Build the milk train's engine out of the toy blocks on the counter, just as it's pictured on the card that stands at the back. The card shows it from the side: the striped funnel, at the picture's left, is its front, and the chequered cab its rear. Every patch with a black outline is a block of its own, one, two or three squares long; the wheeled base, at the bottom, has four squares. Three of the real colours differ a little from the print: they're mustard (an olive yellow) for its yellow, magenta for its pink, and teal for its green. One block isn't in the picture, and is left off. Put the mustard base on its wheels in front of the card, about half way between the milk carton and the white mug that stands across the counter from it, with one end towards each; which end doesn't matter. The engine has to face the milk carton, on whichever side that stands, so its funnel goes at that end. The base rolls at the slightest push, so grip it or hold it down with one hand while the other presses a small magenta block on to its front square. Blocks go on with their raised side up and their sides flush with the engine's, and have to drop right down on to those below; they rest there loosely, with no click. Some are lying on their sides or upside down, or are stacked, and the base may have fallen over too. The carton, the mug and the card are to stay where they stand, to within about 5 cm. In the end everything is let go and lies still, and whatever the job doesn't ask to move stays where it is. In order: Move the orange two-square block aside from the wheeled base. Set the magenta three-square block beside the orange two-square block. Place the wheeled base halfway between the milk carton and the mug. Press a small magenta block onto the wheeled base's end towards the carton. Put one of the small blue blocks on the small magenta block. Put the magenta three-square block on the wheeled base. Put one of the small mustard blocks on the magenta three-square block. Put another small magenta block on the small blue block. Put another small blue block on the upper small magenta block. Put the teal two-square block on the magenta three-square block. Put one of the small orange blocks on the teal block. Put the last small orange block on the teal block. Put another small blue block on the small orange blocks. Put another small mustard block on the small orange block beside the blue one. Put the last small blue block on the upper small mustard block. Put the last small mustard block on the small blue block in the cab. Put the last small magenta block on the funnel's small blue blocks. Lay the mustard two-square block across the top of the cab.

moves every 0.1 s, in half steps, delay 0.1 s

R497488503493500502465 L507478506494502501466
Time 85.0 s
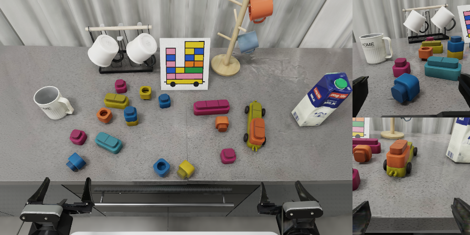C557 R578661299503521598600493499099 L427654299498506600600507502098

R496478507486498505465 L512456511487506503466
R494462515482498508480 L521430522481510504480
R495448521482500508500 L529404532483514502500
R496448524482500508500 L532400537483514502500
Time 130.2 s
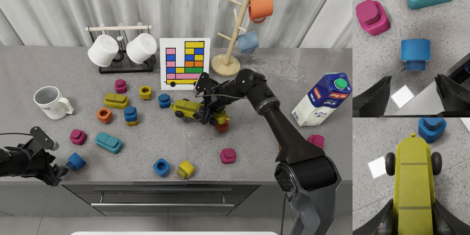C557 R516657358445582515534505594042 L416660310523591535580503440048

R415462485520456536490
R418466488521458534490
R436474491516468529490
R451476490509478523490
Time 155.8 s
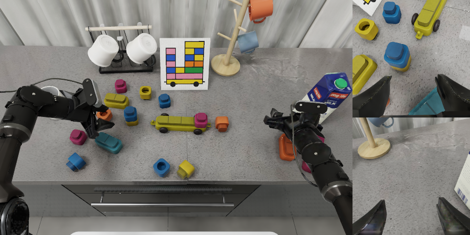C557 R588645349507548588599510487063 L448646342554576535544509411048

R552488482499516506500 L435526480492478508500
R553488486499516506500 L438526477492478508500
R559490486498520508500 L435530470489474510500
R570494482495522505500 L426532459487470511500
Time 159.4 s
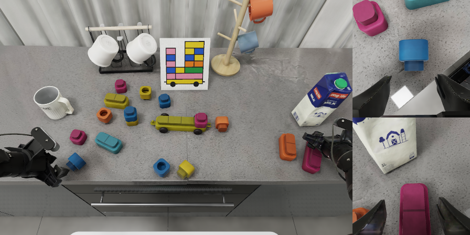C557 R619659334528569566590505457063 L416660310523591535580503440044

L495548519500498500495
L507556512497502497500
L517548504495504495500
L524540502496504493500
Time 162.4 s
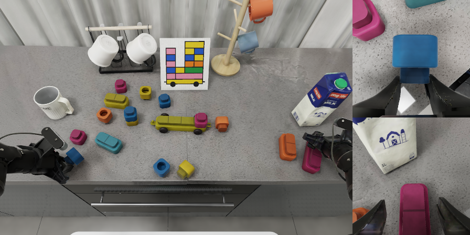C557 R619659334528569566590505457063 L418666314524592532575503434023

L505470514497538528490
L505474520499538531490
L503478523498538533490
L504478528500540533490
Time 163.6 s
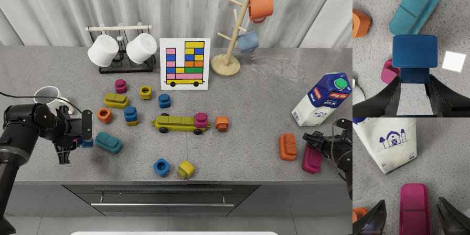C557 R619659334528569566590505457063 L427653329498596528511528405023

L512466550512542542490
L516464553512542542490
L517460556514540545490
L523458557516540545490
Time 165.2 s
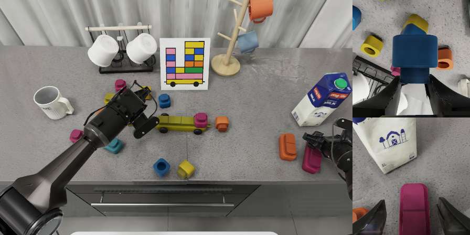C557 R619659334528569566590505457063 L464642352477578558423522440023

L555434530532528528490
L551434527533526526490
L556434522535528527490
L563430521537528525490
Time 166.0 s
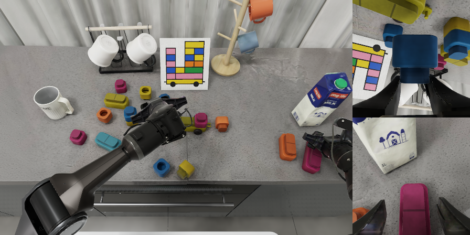C557 R619659334528569566590505457063 L488640353482566573407511466023

L579424505540530520490
L578424500541528516490
L579422499542528514490
L555422501536522511490
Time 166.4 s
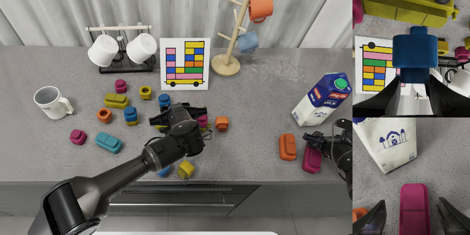C557 R619659334528569566590505457063 L502640350488558581402505482023

L556424499537522509490
L559426494537522509490
L564426491537524509490
L559426494535522507490
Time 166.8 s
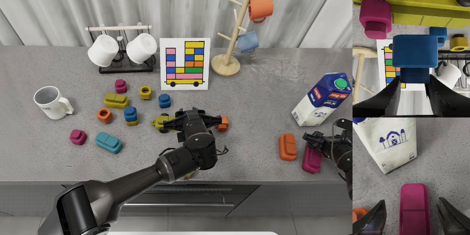C557 R619659334528569566590505457063 L513642347494553585400501492023

L540434504532518504490
L526440512529512501490
L517442516527510500490
L510442517525508500490
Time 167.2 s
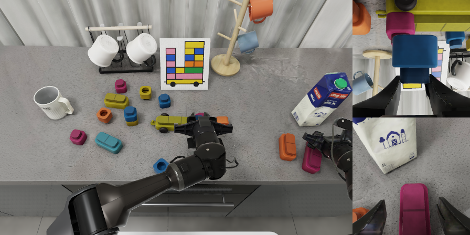C557 R619659334528569566590505457063 L519645346498552586400500498023

L508436516525508498490
L507432514527508498490
L507432514527508498490
L507434514527508500490
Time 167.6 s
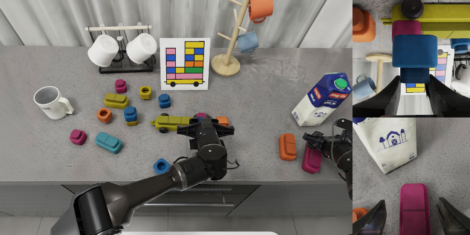C557 R619659334528569566590505457063 L521648347500552586400500499023

L507436514524508502490
L503432513524508502490
L501426513525506500490
L499420512525506500490
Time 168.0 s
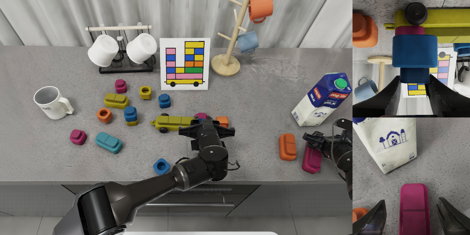C557 R619659334528569566590505457063 L522650347500552585400500500023

L497418512525506500490
L497418512527506500490
L497416512527506498490
L497422512523506497490
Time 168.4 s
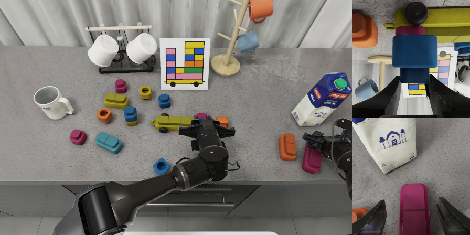C557 R619659334528569566590505457063 L522648347501550587400499501023

L496436509519504498490
L496460507514502501490
L499478506510502502490
L501490504
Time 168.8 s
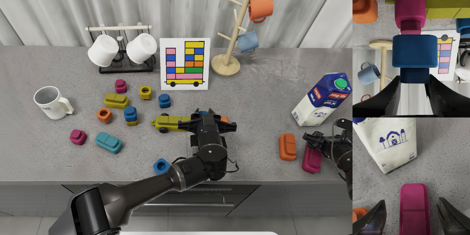C557 R619659334528569566590505457063 L522640349503543590400500503023

hold
hold
hold
hold
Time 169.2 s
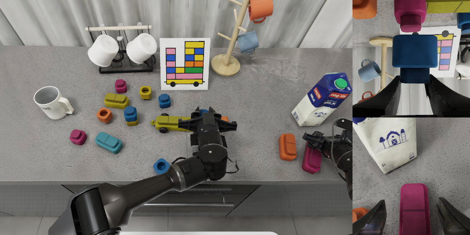C557 R619659334528569566590505457063 L522640349503542591400500503023

L503510515
L503516530
L505520538499500498490
L502522535
L501520531
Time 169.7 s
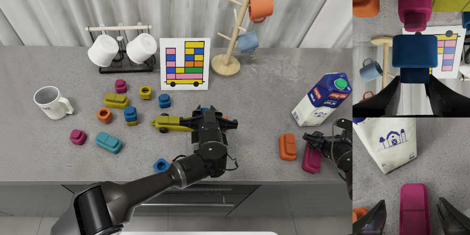C557 R619659334528569566590505457063 L523641352505542591400502504023

L502518525
L503518523500500500490
L501518523
L499514520
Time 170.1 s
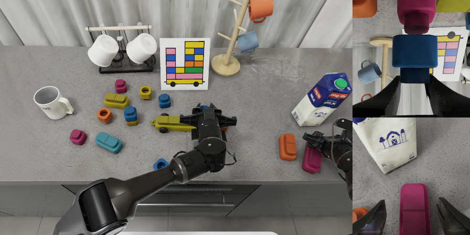C557 R619659334528569566590505457063 L524643355505542591400502505023

L496516517499500498490
L495518513
L494516509
L494514507
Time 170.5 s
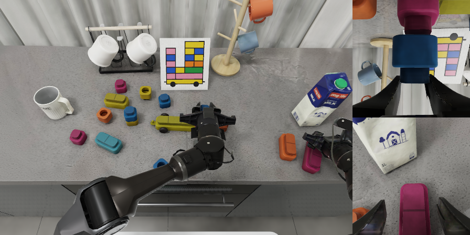C557 R619659334528569566590505457063 L524645357506542591400503505023

L494508507
L494506507
L492506506
L492506506
L495506505
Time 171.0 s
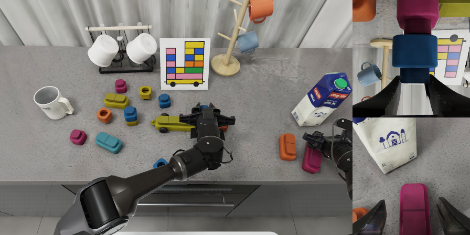C557 R619659334528569566590505457063 L523645357506542591400503505023

L498506501
L500504500
L500504500
L500504500
L500504500
L500504500
L500504500
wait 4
L500508500500496500490
L500516500
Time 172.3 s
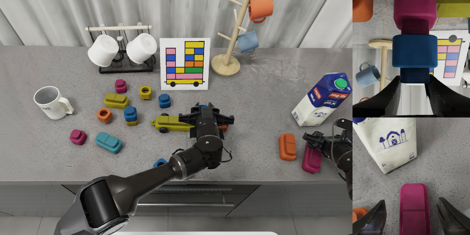C557 R619659334528569566590505457063 L523646357505542591400503505023

L502518500500496502490
L502514500500494502490
L500508502
L495502503
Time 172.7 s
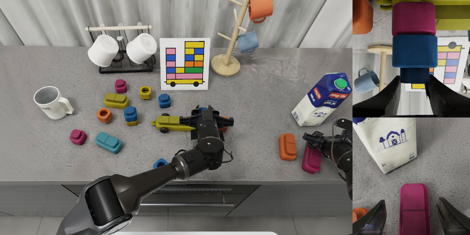C557 R619659334528569566590505457063 L524650358504543590400502503023

L494504501
L494504501
L494504501
L494504499
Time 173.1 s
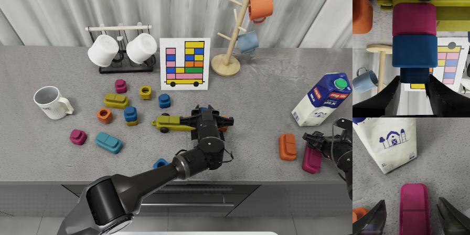C557 R619659334528569566590505457063 L523650358503543590400503502023

L496504499
L496504499
L496504499
L496504499
L496504499
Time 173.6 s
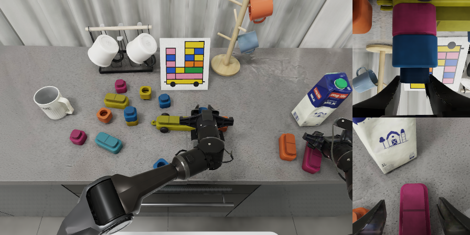C557 R619659334528569566590505457063 L523650358503542590400503502023

L496502499
L496502499
L496502499
hold
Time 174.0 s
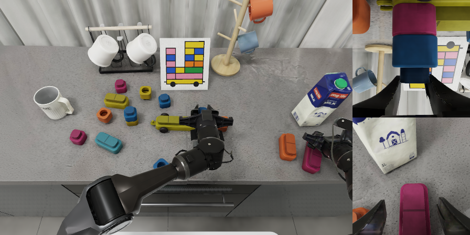C557 R619659334528569566590505457063 L523650358502542591400503501023

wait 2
R510510511503502497500 L500502500500500500523
R519522523505504495500 L500502500500500500523
R519542525 L500494500500500498518
R510558525498500500500 L502478500
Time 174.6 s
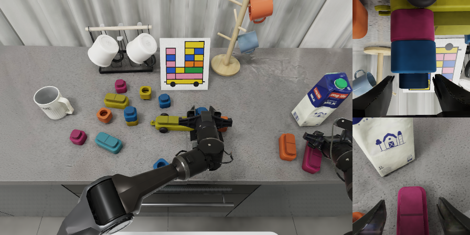C557 R622661336530567567589505455063 L522652358502543590400501501044

R502556519 L501458486
R497548514495498503500 L503440470
R496534509 L485432468497496485500
R496524507 L467430474494492472500
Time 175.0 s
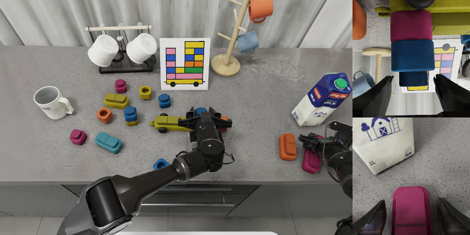C557 R622669338529569566589505455063 L521649355500544590400501500045

R497516505 L448444487491486463500
R495512505 L439464496488482458500
R495510503 L437478503487480454516
R493508502 L441484504487480452516
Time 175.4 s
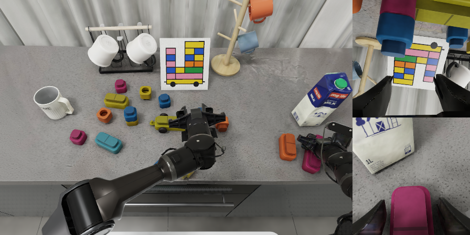C557 R622670338530569566589505455063 L511643353499550586403519487052

R493508502 L450486502490482450508
R493508502 L455486499490484450500
R493508502 L457486498490484448500
R496506501 L460486496490484448500
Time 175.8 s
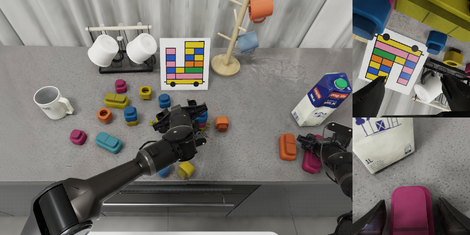C557 R622671338529569566589505455063 L499642353499556583412539472060

R496504501498498501460 L463488493490484448500
R496504499498498501460 L467490492492484449500
R496504499498500501460 L469492490492484449500
R496504501498498501460 L472492489492482449500
